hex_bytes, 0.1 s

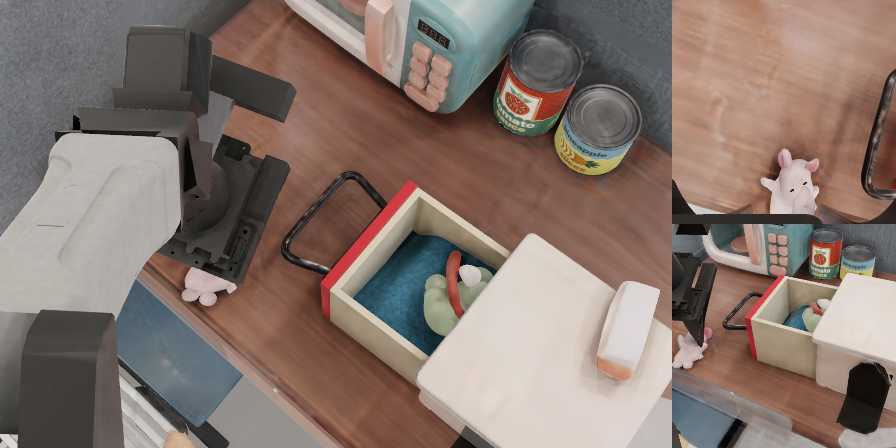R -111 734 265, 12 95 27, 92 -1 -39, 57. Camera 770, 0 93 37, 100 0 0

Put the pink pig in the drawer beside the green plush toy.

7F68008268008008003DE
